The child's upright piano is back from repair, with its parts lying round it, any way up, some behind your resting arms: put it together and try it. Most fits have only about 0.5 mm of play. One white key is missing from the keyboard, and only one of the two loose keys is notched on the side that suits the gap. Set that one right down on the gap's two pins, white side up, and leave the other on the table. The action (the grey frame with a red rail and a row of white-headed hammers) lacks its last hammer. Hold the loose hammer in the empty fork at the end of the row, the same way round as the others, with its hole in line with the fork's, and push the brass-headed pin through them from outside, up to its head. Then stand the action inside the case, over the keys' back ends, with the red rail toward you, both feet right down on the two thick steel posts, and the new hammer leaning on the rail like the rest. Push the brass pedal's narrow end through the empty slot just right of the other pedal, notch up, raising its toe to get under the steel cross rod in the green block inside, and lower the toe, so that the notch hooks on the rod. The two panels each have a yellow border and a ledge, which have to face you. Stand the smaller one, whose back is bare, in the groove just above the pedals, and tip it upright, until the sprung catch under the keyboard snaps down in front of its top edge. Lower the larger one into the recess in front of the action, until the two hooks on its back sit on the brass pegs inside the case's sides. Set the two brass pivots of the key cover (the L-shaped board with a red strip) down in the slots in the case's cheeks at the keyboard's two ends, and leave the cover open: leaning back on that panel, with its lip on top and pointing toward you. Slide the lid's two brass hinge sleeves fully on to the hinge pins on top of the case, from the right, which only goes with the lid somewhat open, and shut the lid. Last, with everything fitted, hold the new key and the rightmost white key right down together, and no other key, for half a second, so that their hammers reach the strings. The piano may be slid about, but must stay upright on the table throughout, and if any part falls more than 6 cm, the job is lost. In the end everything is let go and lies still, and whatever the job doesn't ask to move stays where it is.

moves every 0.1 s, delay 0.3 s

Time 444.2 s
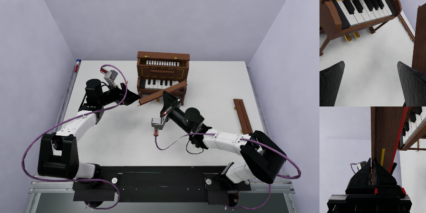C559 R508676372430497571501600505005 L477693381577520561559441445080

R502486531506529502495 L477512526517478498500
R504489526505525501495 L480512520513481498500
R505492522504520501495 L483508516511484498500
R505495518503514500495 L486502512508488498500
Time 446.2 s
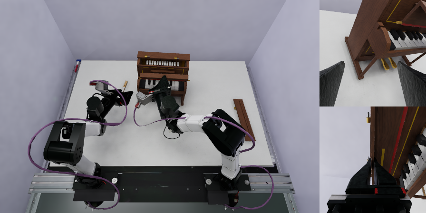C559 R508680398472491595504599511005 L464699392549497587578457455080

R494496506
R494496505
R494496505
R495496504
R497497502
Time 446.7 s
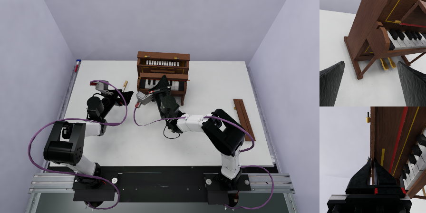C559 R508679398471490595504599511005 L465699392549497587578457454080

R498499501
hold
hold
hold
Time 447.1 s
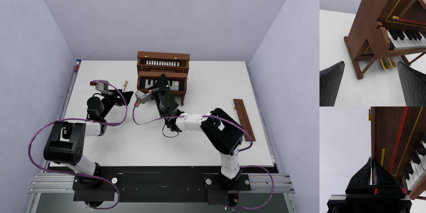C559 R507679399471489595503599512005 L465699392549497587578457454080

hold
hold
hold
hold
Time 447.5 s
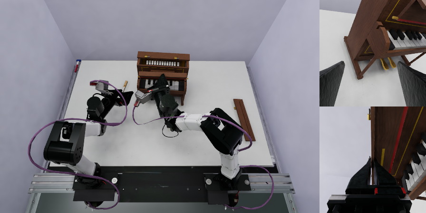C559 R506679399470489595504599513005 L465699392549497587578457454080

R500501501
R500502501
R500504501
R500505502
R500506502
R500506503
R500505503
R500505503
R500504502
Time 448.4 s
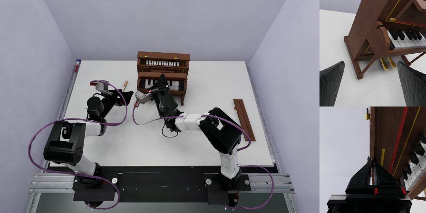C559 R506680400471489595504599512005 L465699392549497587578457455080

R500504502
R500504502
R500505503
R500505503
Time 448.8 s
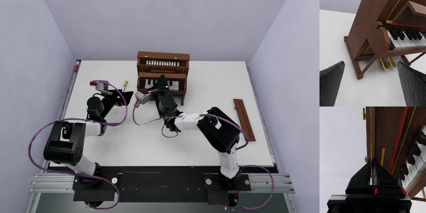C559 R506682400471490595504599512005 L465699392549497587578457455080

R500505503
R500503502
R500502501
R500501501
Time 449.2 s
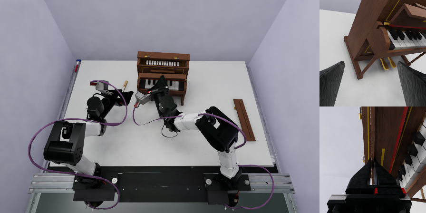C559 R506684401471490595504599512005 L465699392549497587578457455080

hold
hold
hold
hold
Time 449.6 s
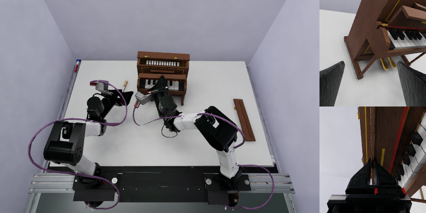C559 R506685401471489595504599512005 L465699392549497587578457455080

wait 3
R499501500
hold
R499501500501500501495
R500502500
hold
R500501500
R500500500
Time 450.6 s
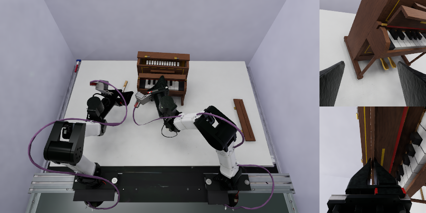C559 R506685402471489595504599513005 L465699392549497587578457455080

R500501500
R500502501
R500502501
R500502501
